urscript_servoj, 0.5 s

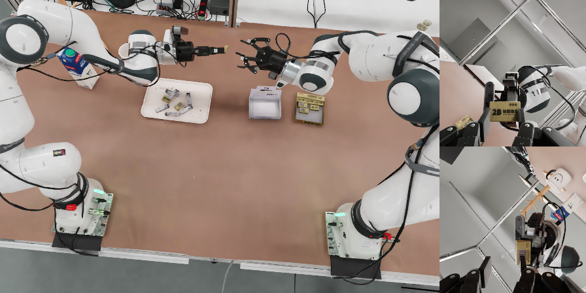R joints 14 22 14 -123 132 111 -22, 551 -36 301, 30 95 10, -64 28 -71, 42. L joints 21 45 -51 -111 -94 123 106, 544 35 285, 2 -99 14, -69 9 72, 38. Camera -210 -8 1085, 41 2 -91, 9 -100 2
servoj([0.2528, 0.3916, 0.2454, -2.1403, 2.3017, 1.9386, -0.3892]) # right
rq_move(133) # right
servoj([0.3604, 0.7936, -0.8978, -1.9392, -1.6420, 2.1520, 1.8537]) # left
rq_move(144) # left

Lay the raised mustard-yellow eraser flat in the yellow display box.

servoj([0.2599, 0.4623, 0.2545, -2.0830, 2.3162, 1.9046, -0.3896]) # right
rq_move(132) # right
servoj([0.3732, 0.8452, -0.9145, -1.9124, -1.7215, 2.1326, 1.9345]) # left
rq_move(255) # left
